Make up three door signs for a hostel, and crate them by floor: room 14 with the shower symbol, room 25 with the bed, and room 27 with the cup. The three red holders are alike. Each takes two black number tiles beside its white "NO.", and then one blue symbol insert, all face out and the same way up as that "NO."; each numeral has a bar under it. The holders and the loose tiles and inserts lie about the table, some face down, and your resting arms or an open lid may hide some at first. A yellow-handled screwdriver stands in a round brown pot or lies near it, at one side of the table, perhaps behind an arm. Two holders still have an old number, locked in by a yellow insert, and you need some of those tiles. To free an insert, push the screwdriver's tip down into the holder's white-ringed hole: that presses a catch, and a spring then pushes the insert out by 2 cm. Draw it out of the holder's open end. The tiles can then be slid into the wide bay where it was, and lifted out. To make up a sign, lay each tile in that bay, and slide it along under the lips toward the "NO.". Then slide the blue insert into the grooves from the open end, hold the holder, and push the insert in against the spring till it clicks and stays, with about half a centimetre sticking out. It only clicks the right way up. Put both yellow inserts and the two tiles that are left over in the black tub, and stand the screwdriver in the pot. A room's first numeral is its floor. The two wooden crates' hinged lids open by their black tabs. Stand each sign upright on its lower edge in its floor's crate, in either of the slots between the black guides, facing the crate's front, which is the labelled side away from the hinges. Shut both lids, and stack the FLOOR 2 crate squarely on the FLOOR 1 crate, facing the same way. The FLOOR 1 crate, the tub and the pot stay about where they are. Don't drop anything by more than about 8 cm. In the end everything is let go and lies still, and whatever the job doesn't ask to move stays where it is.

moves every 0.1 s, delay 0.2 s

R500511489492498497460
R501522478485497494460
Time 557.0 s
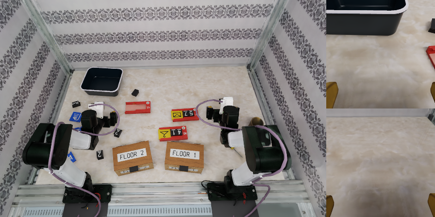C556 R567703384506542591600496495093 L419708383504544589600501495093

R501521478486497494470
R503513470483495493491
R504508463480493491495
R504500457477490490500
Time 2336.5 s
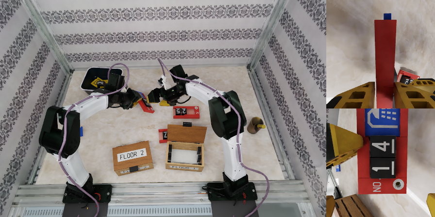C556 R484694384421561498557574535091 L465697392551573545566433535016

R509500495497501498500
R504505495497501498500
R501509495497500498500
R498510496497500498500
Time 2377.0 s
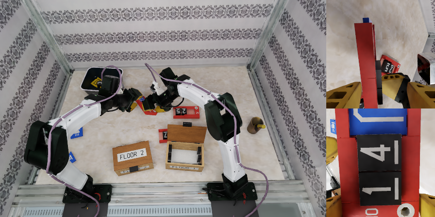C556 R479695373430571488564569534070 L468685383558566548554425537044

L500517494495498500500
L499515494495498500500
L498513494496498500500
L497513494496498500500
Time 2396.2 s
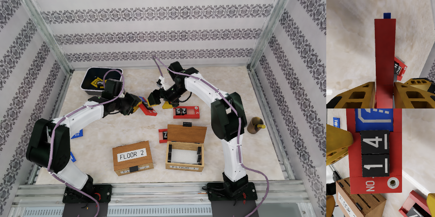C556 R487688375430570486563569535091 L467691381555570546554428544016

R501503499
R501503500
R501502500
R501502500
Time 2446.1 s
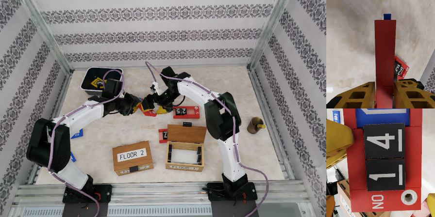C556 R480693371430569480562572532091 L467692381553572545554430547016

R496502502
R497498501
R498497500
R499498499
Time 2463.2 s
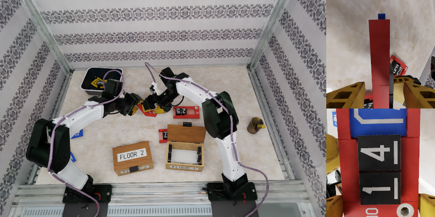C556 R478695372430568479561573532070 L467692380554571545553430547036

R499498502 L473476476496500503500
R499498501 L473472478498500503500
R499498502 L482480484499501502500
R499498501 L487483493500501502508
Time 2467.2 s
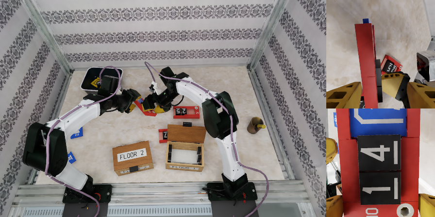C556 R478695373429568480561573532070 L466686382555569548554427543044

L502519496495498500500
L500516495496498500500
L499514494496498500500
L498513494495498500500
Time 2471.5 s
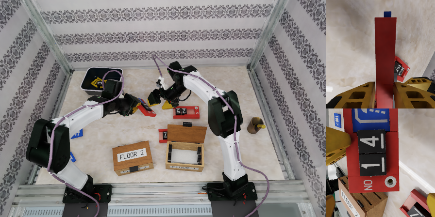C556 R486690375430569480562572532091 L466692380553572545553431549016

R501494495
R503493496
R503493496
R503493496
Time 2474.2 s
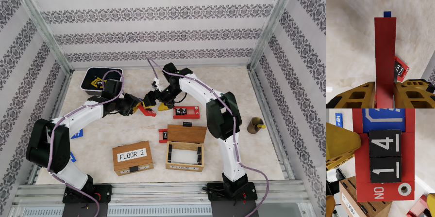C556 R481690373430569481562571534091 L466692380553572545553431549016

R489516499497499503500
R489518497496498502500
R490517497496498502500
R492516498497499502500
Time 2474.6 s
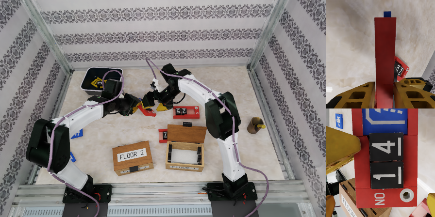C556 R480691373430569481562571534091 L466692380553572545553431549016

R494514500497499502500
R495513500497499502500
R495511501497499502500
R495511501497499502500
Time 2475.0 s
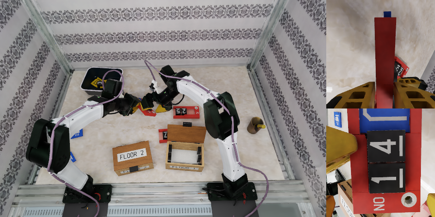C556 R479692372430569480562571533091 L466692380553572545553430548016

R496510501498499502500
R497506500
R498501500
hold
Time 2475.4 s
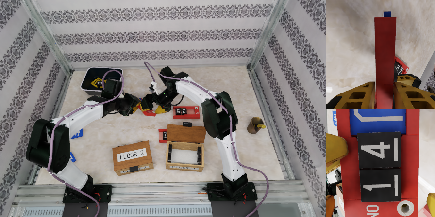C556 R478695372430568479561573532091 L466692380553572545553430548016

hold
hold
hold
hold
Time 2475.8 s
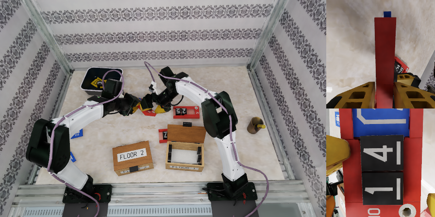C556 R477695372429567479560573533091 L466692380553572545553430548016

hold
hold
R500500500500500500469
R500500500500500500469
R500500500500500500483
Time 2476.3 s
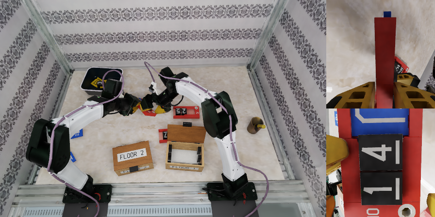C556 R477695372429567478560573532083 L466692380553572545553430548016

R500499499500500500490
R500499499500500500490
R500499499499500500490
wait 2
L500500500500500500522
L500500500500500500522
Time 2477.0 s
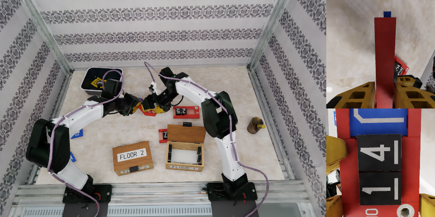C556 R478695372429567479560573532070 L466692380553572545553430548016

L499501499500500500515
L498506497
L497508495497500502500
L497508495497500502500
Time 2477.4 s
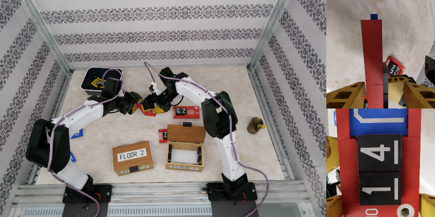C556 R478695372429568478560573532070 L467690382554570547552428546036

L490505488495500503500
L484503480492501504500
R499498501 L477493473492500504500
R499498501 L474485472493500503500
R499497501 L475482474494499503500
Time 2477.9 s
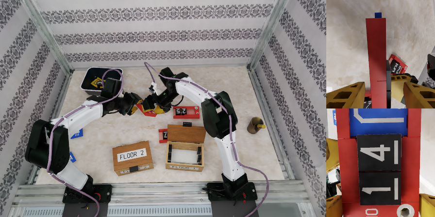C556 R478696372430568478561573531070 L465689379553572544554431548036

R499496502 L483491479494500502500
R499496502 L488494488495500502508
R499497502 L490492496496499502508
R499497502 L491488501498498502500
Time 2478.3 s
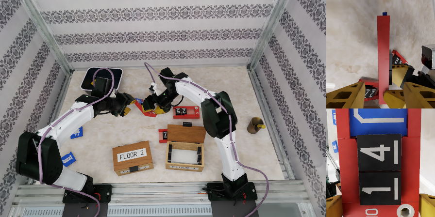C556 R478696372430568477561573531070 L459684374552574543554432550040

R499497502 L492488502
R499497502 L496497500
R499497502 L498504499497499501500
R499498502 L501508500
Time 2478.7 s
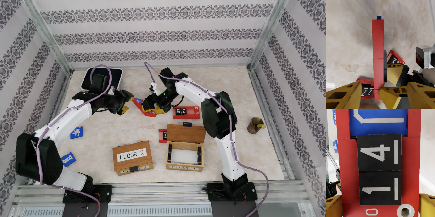C556 R478696372430568477560573531070 L458680375552573545553432550044

L502510501
L504512502498500501500
L503512503
L503512503
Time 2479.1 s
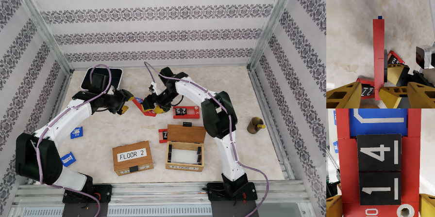C556 R478695372429567478560573532070 L458679375552573545553432550044

L502512501497499501500
L502512501497499501500
L502512500497499501500
L501511500497499501500
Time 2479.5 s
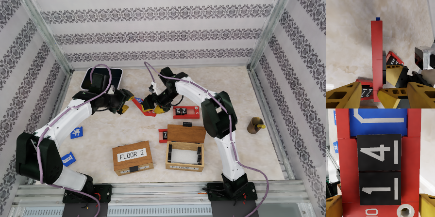C556 R478695372429567478560573532070 L459680376552573545553431549044

L499508499497499501500
L498506499
L498504499
L498503499
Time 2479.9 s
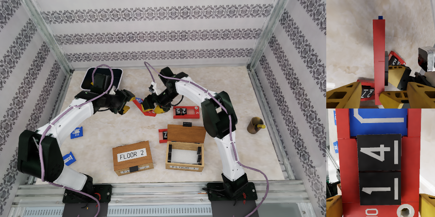C556 R478695372429567478560573532070 L459682376552573544554432550044

L498503499
L498503499
L499503499
L499502499
L499502498
L499501498
L499501498
L499501498
L499501498
L499501499
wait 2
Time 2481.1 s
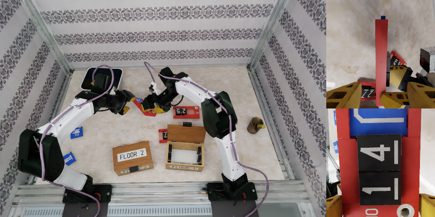C556 R478695372429567478560573532070 L459682376552574543553433551044

hold
L505502506503499499500
L511504512506499497500
L514510513506500497500
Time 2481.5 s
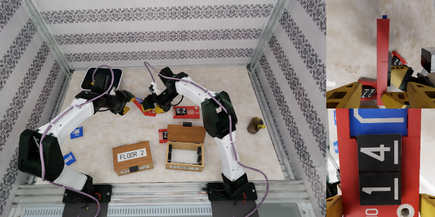C556 R478695372429567478560573532070 L459683376551574543554433552044

L516510514506500497500
L514507514505500497500
L512503513505500497500
L510499512505500497500
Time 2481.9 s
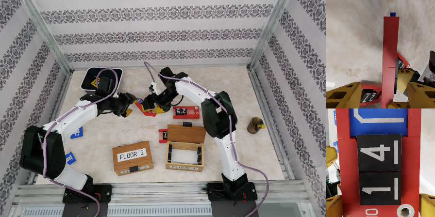C556 R478695372429567478560573532070 L462688376552574543553433552044

L508500510505500498500
L508501509504501499500
L508503508503501499500
L509504508
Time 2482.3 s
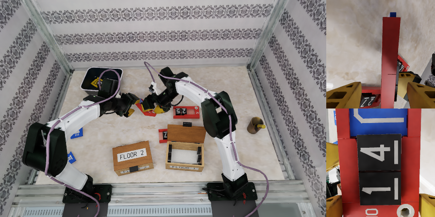C556 R478695372429567478560573532070 L464690378552573543552432551044

L509503508503501499500
L507500507503501499500
L505498507503500499500
L504496507504500499500
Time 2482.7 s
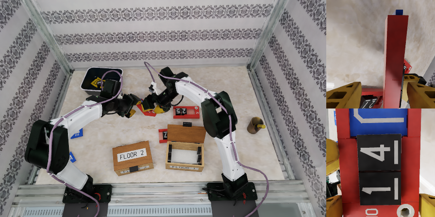C556 R477695372429567478560573532070 L465693378552574542553433552044

L505495507504500498500
L505495506504500498500
L505495506504500498500
L504497505503501499500
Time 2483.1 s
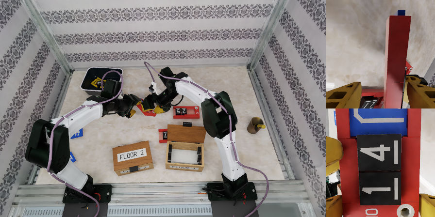C556 R477695372429567478560573532070 L465693379552574543553433552044

L502498503
L501499502
hold
hold
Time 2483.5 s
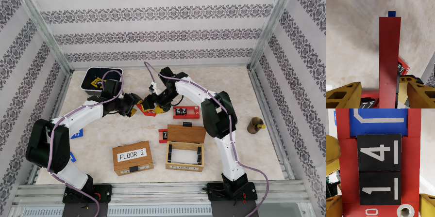C556 R477695372429567478560573532070 L466692380553573544552431550044

hold
hold
L500499500500500500464
L500499500500500500464
L500499500500500500481
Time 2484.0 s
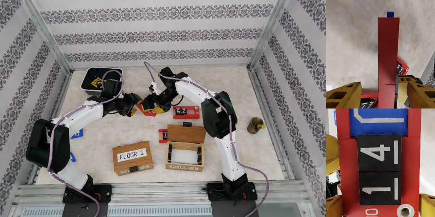C556 R477695372429567478560573532070 L466692380553572544552431550027

L500500499499500500493
L500500499499500500493
L500500499499500500493
hold
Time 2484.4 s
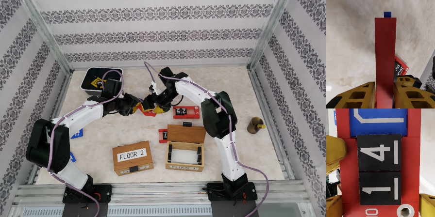C556 R477695372429567478560573532070 L466692380553572545552431550016

hold
R500500500500500500522
R500499500500500500522
R501500500500500500515
R502502498 L501495503
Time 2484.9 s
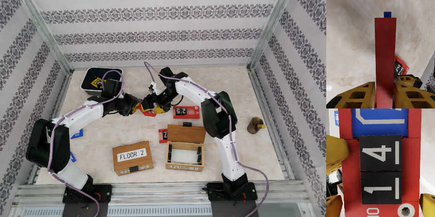C556 R477694373429567478559574533090 L466693379552574543553433551016

R503504498 L502492504503500499490
R503504498 L502492504503500499490
R512500496498500497500 L502492504503500499490
R521496494496499496500 L502492504503500499490
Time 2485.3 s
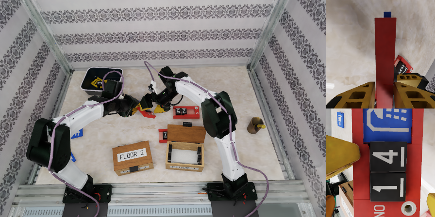C556 R477694373428566478559574533091 L465694379552574542553433552016

R528488496496499496500 L502493504503500499490
R532481499496500496500 L502493504503500499490
R529475502498500497500 L502493504503500499490
R523478498 L502493504503500499490
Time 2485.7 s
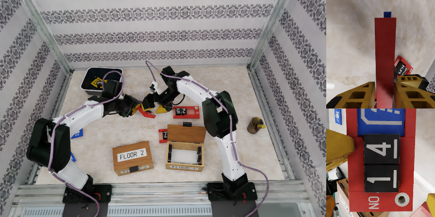C556 R482693374430567477560573533091 L465694379552574542553433552016

R518483497500500498500 L501493503503500499490
R515487497501501497500 L501495502
R513488498501502498500 L500496501
R509489496501502498500 L500497500
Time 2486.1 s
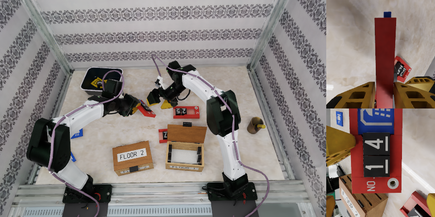C556 R486690376430568478560573534091 L466693380552573544553432551016

R505491494 L500498500
R502493492 L500498500
R501495491 L500498500
R499495492500501498500 L500498499
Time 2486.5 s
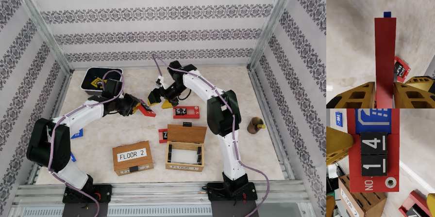C556 R486690376430568478560573533091 L466693380552573544553432551016

R498493493 L500498499
R499492493
R500492494
R501492495
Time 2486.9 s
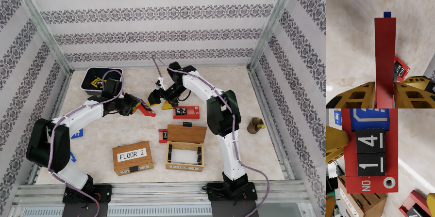C556 R486691375430568477560573533091 L466692380552573545553431550016

R502492495
R502492495
R502493495
R502494497
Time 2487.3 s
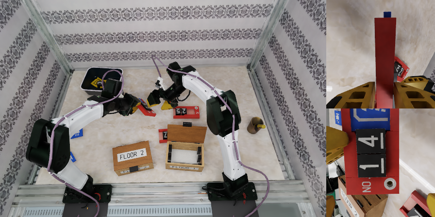C556 R486690375430568478560573532091 L466692380552573545553431550016

R502497498
R502501500
R501504500
R501504500
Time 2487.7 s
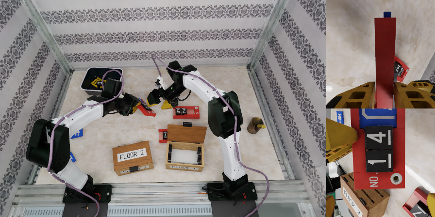C556 R486688374430569479561572533091 L466692380552573545553431550016

R501503500
R500502500
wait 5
R493504501499500501500
R486507502498500502500
R481510501498499503500
R479513501498499503500
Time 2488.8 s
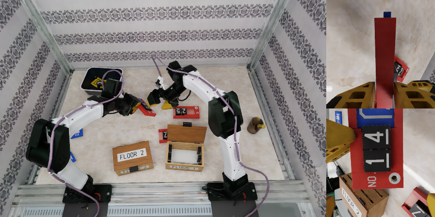C556 R486688374431569479562572533091 L466692380552573545553431550016

R481516503498499503500
R483516504498500503500
R487514505498500503500
R489513503498500502500
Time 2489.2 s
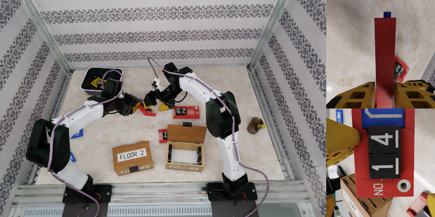C556 R482690373431569478561572533091 L466692380552573545553431550016

R489515500497499502500
R489517499497499501500
R489519498497499501500
R491518498497499501500
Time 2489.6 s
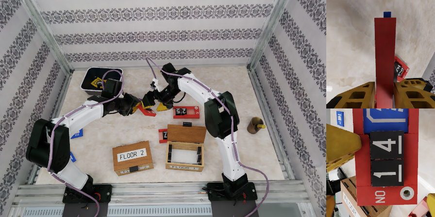C556 R480690373430568479561572534091 L466692380552573545553431550016

R494517500497499501500
R495516501497500501500
R496515501497500501500
R496515501497500501500
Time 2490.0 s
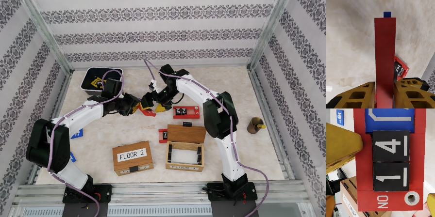C556 R478691372430568478560572534091 L466692380552573545553431550016

R496515501497499501500
R496513500497499501500
R497508499
R498501499
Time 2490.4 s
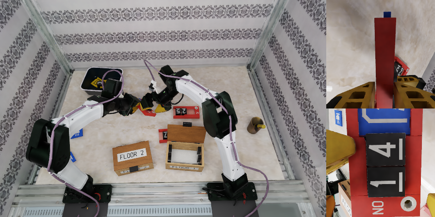C556 R478695372431568477561573532091 L466692380552573545553431550016

R498496499
R499497499
R500497500
R500498500
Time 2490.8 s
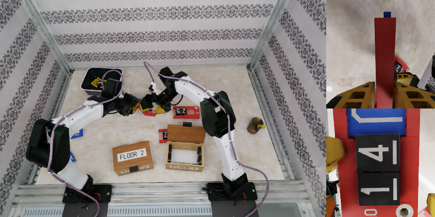C556 R477696372430567476560574532091 L466692380552573545553431550016

hold
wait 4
R500498500500500500469
R500498500500500500469
R500498500500500500483
